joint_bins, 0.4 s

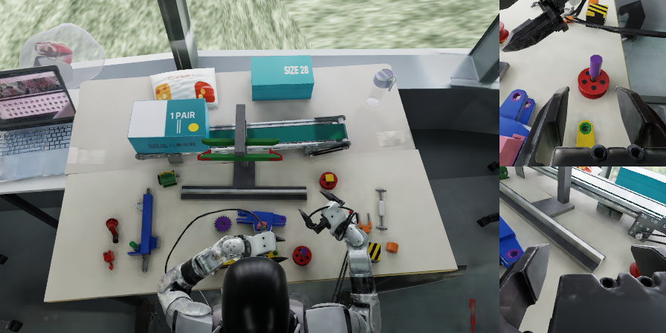R joints -11 -34 -11 -11 19 18 41, 330 -167 88, 77 56 -30, 62 -77 17, 78. L joints -39 32 -34 -38 -33 60 -29, 196 -73 89, 9 -86 -50, -100 -10 -1, 44. Camera -30 8 1063, 45 0 -90, -3 -100 -2

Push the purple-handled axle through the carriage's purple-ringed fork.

127 126 127 128 128 126 131 240 122 116 114 141 135 125 129 130
